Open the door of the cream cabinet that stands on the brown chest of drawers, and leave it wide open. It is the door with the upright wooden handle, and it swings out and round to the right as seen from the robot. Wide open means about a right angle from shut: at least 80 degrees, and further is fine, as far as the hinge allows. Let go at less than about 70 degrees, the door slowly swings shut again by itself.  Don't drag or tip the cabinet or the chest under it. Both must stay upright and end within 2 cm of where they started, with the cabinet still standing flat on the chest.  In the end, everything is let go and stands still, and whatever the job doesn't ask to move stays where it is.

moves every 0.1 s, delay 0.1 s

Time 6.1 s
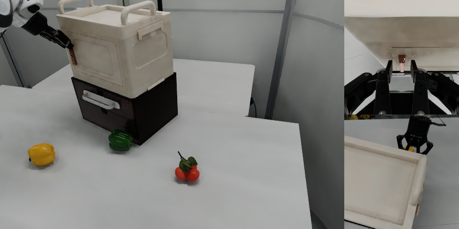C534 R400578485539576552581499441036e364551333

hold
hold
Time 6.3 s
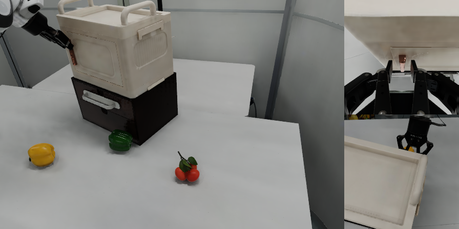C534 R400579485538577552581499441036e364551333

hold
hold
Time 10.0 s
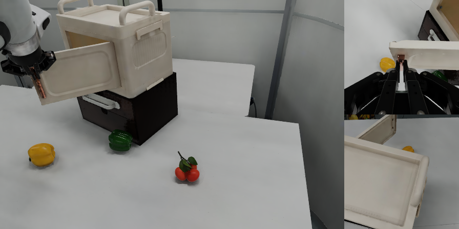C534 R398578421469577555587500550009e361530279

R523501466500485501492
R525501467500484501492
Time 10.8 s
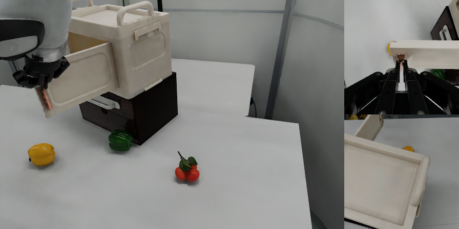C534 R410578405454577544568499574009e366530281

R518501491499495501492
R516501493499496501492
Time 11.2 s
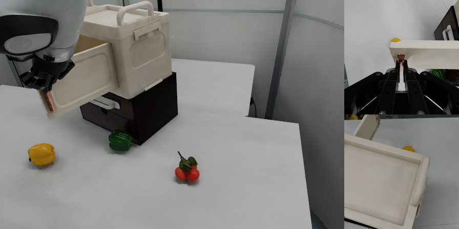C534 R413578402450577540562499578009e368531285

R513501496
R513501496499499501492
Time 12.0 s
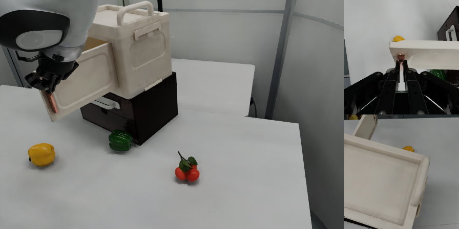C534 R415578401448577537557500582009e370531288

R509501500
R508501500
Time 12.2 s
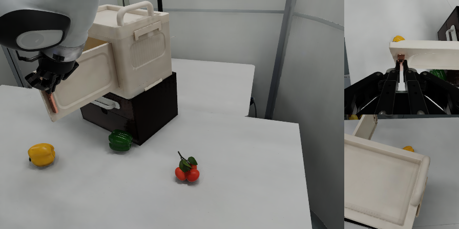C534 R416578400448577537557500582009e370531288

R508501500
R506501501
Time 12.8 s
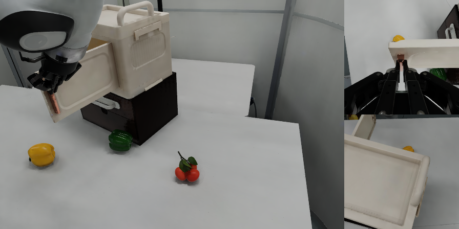C534 R417578400447576537558500582009e371531289

R501501504
R501501504
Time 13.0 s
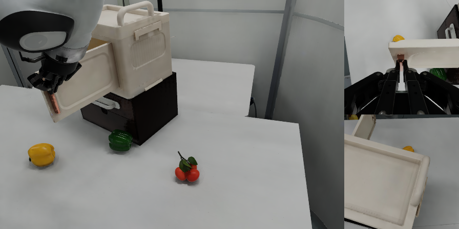C534 R417578400447576537558500581009e371531289

R501501503
hold
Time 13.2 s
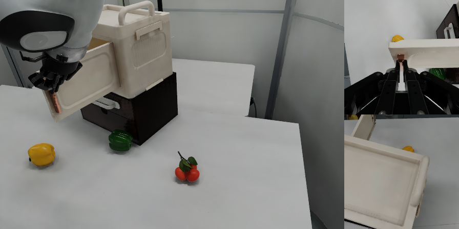C534 R418578400448577538559500581009e371531289

R498501499
R498501498
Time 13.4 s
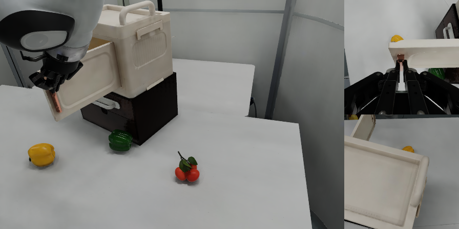C534 R418578401448577538559500581009e371532289

R498501498
R508486490500499500540
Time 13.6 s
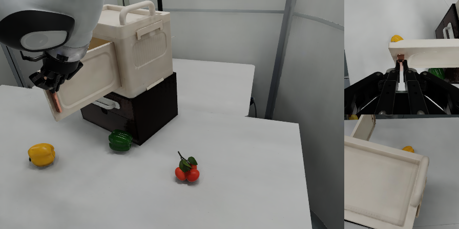C534 R418578401448577538559500581009e371532289

R519471483500499500540
R528456475500499500540
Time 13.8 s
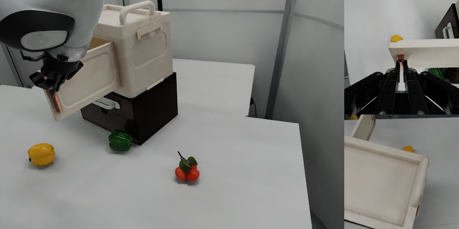C534 R419577401449577538560500580015e371532289

R532446469500499501540
R522459476499498501540
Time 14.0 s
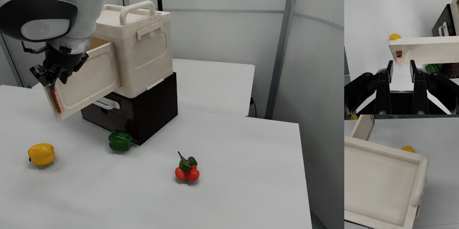C534 R424571398450577539560499580040e372532290

R511476485498498502540
R502492494498497502530
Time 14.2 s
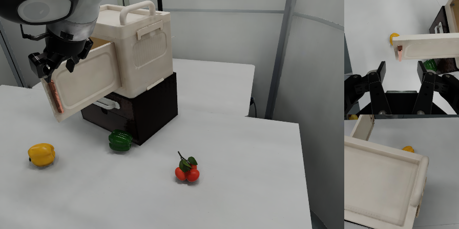C534 R428564394451577540561497579066e373532291

R497499497498497503516
R497499496498498503500
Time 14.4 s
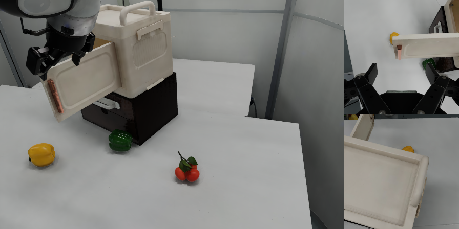C534 R429563394451577540560498580088e374533292

R496497493499498503500
R497496493
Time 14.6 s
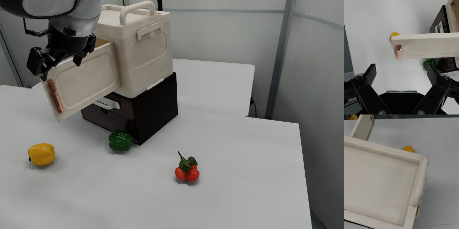C534 R429564395450577538560499580090e375533293

R498496494
R498497497
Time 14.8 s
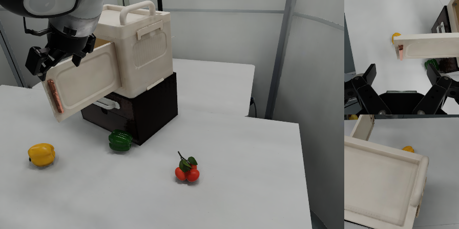C534 R428563393448577538559500580090e375533293

R498499499
R498500501
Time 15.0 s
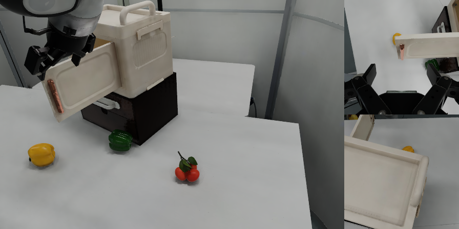C534 R428563393448577538559500581090e375533293

R498501501
hold
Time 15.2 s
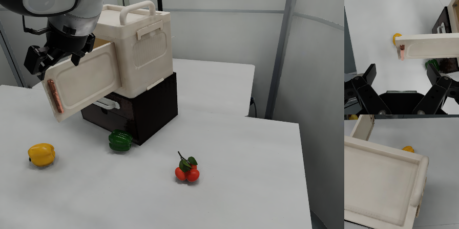C534 R428563393448577538559500581090e375533293

hold
hold
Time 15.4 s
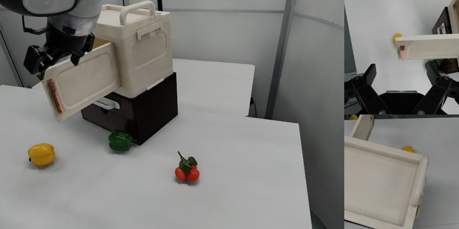C534 R428563393448577538559500581090e375533293

hold
hold
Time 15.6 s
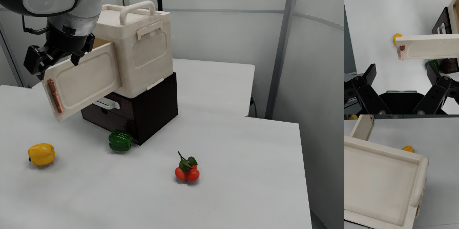C534 R428563393448577538559500581090e375533293

hold
hold
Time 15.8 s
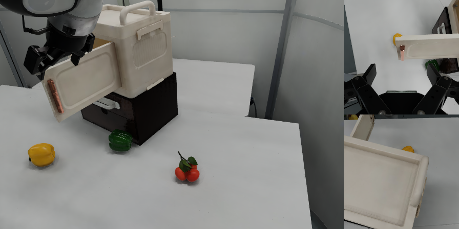C534 R428563393448577538559500581090e375533293

hold
hold
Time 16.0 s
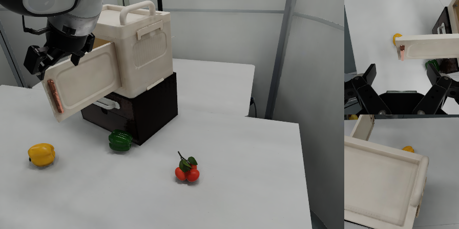C534 R428563393448577538559500581090e375533293

hold
hold
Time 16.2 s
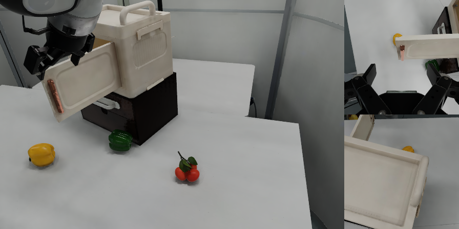C534 R428563393448577538559500581090e375533293

hold
hold
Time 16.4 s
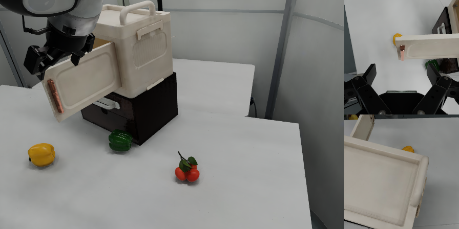C534 R428563393448577538559501581090e375533293

done
